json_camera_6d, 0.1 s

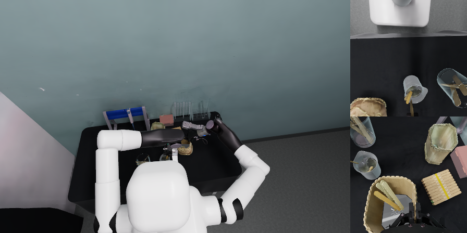R 73 151 1207, -64 34 69, 13 -84 53, 3. L -34 243 1083, -13 52 84, -98 5 -18, 4. Camera 1213, -1 -62 -79
{"right": {"position": [0.073, 0.151, 1.207], "rotation": [-0.757, -0.426, -0.495, 0.127, -0.839, 0.529], "gripper": 0.003}, "left": {"position": [-0.034, 0.243, 1.083], "rotation": [0.134, 0.852, -0.505, -0.982, 0.046, -0.183], "gripper": 0.004}}

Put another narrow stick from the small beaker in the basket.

{"right": {"position": [0.073, 0.151, 1.208], "rotation": [-0.758, -0.426, -0.495, 0.127, -0.839, 0.528], "gripper": 0.000}, "left": {"position": [-0.033, 0.243, 1.083], "rotation": [0.150, 0.845, -0.513, -0.981, 0.061, -0.186], "gripper": 0.000}}
